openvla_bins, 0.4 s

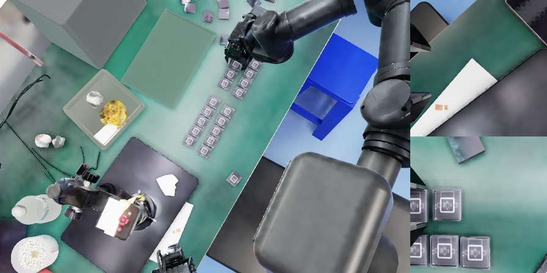R 107 -252 1053, 0 18 98, 86 50 -9, 38. L -73 349 867, 0 19 98, -33 -93 17, 52. Camera 1009, 0 -18 -98

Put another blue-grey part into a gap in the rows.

128 129 133 128 128 128 75 128 128 128 128 128 128 125
